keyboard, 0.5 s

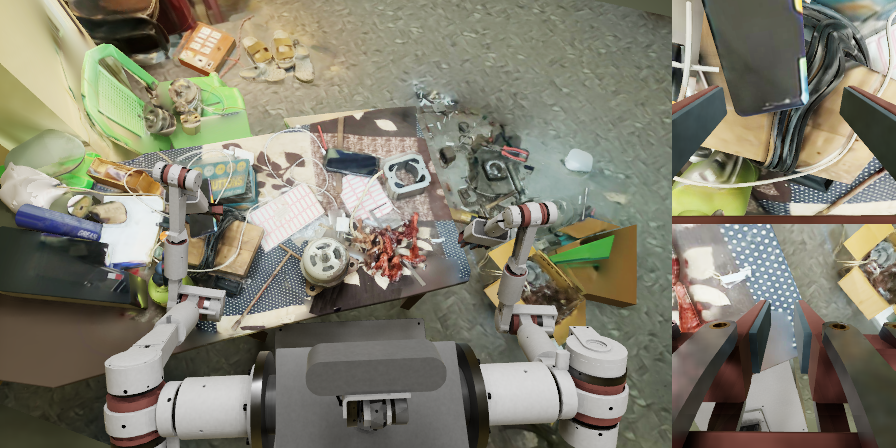R 355 1130 343, 0 99 11, 98 2 -21, 17. L -397 1129 420, -2 100 2, 100 2 7, 78. Camera 1239, -1 94 34, 100 1 0

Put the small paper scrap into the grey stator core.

R> a107 f43 s45 k6 e11 j1 x1
